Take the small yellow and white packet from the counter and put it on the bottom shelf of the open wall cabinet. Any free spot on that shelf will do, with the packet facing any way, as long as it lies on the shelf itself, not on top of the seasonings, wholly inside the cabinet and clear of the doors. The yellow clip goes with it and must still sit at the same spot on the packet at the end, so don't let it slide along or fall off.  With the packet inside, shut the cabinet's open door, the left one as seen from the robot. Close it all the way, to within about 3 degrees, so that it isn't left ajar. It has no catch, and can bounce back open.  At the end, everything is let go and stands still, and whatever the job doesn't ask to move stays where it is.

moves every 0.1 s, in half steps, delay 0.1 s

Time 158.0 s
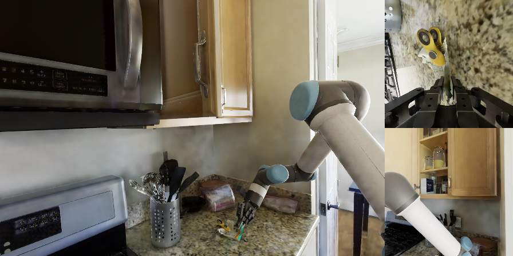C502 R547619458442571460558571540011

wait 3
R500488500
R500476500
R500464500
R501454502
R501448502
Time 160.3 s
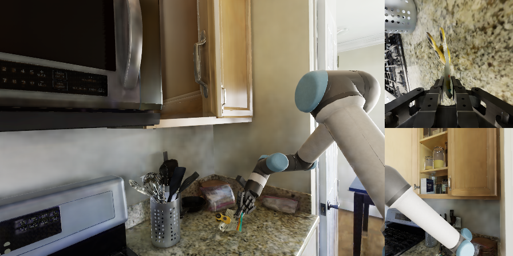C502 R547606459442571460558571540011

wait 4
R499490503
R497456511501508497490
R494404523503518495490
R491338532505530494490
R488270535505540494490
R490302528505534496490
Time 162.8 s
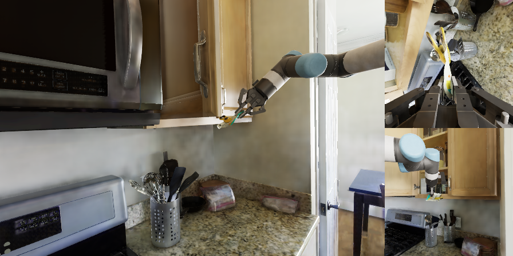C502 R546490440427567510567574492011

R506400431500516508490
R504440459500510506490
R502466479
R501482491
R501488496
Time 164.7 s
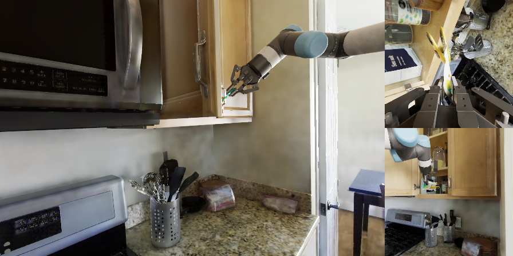C502 R533475438425565513564576489011

R300504538500492500490
R280514526501492502490
R307518511501492502490
R353516506
R401514499
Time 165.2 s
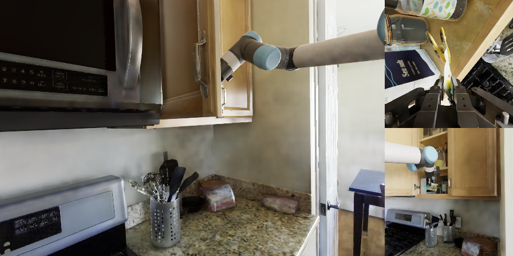C502 R499476445424565510564576493011

R443510499
R470508499
R483506499
R491504499
R493504498
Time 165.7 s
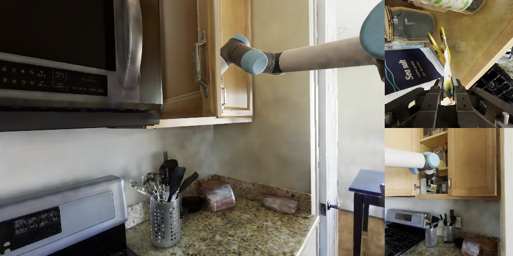C502 R492477445424565509564576493011

R497502499
hold
hold
R494506506
R485510513
R477516520
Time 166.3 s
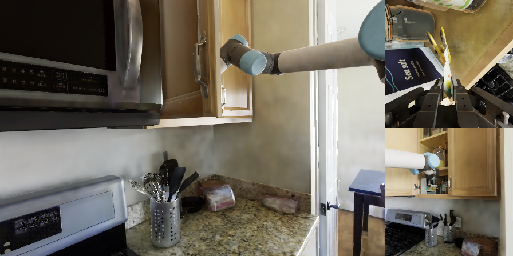C502 R491477445424565509564576493011

R474518523
R477516520
R478518517500498500490
R482518516
R481520514
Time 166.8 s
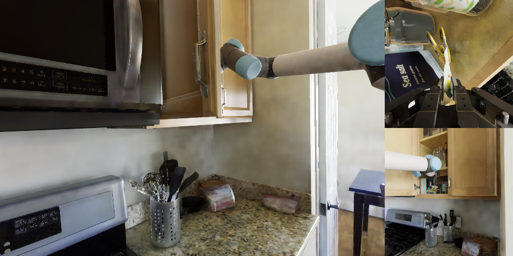C502 R487480448424565508564576494011

R483520514
R483520514
R485518513
R488516510
R490516509
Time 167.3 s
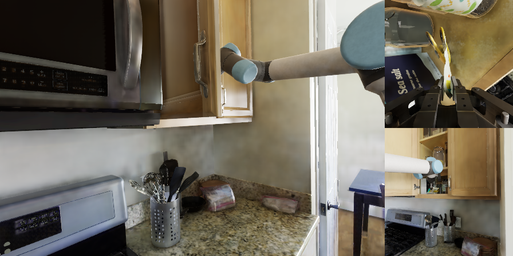C502 R485483450424565508564576494011

R494516506
R494516506
R495516504
R497516503
R497516503
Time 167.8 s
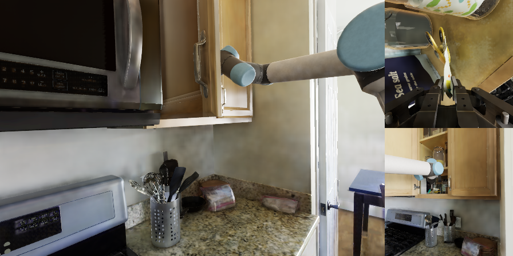C502 R484485451424565508564576494011

R497516503
R497516503
R499514503
R499514503
R499514503
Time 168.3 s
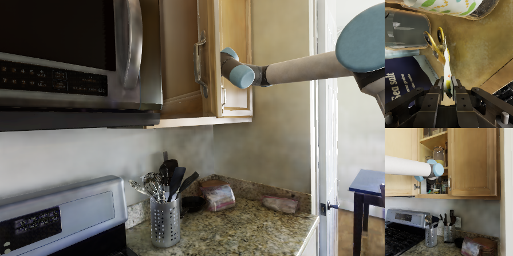C502 R483486452424564508564576494011

R499514503
R499514503
R499514503
R498514501
R498514501
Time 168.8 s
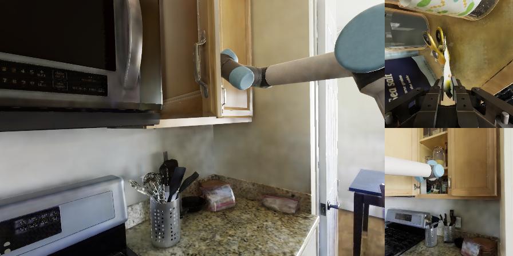C502 R483487452424564508564576494011

R498514501
R499514503
R501512502
R501510502
R500508500
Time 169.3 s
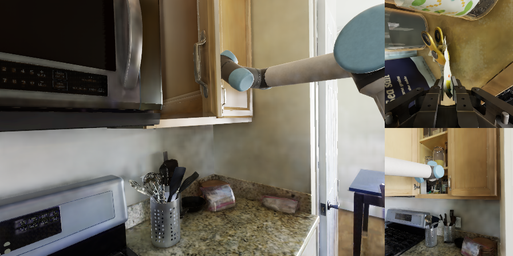C502 R482489452424564508564576494011

R500506500
R502506499
R502506499
R502504499
hold
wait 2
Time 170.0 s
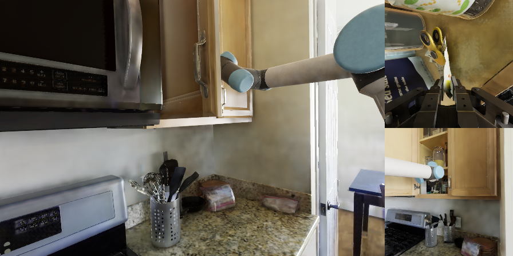C502 R482490452424565508565576494011

hold
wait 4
R500498500500498500517
R500498500500498500517
R500498500500500500517
R501498502500500500517
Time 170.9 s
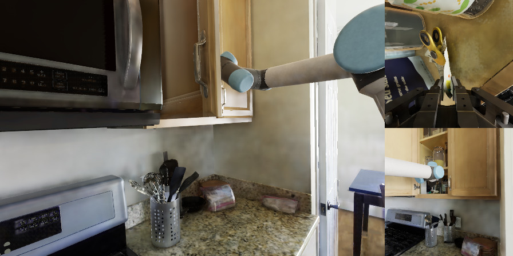C502 R482490452424565507565576494015

R501498502500500500512
hold
hold
hold
hold
